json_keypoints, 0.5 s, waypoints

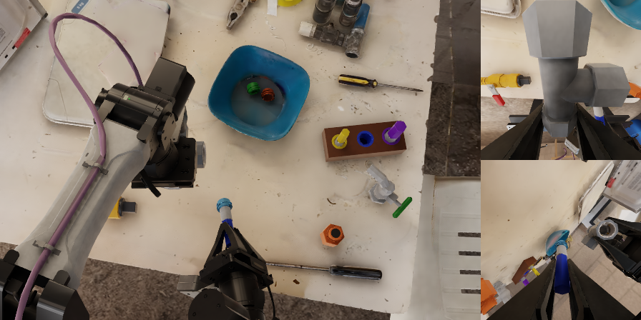R 231 45 129, 83 30 -47, 17 66 73, 16. L 297 149 149, -10 -10 -99, 17 -98 9, 40. Camera 142 12 990, 23 4 -97, 17 -99 0
{"right": {"points": [131.1, 8.6, 185.7, 227.4, 33.2, 116.2, 233.7, 56.8, 142.3]}, "left": {"points": [309.3, 161.5, 267.4, 302.3, 119.5, 151.3, 292.3, 178.4, 146.1]}}

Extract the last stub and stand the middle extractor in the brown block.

{"right": {"points": [141.3, 0.8, 179.5, 240.6, 35.2, 120.7, 246.1, 43.4, 138.1]}, "left": {"points": [304.9, 160.2, 192.2, 304.5, 147.8, 72.4, 302.2, 167.7, 72.0]}}
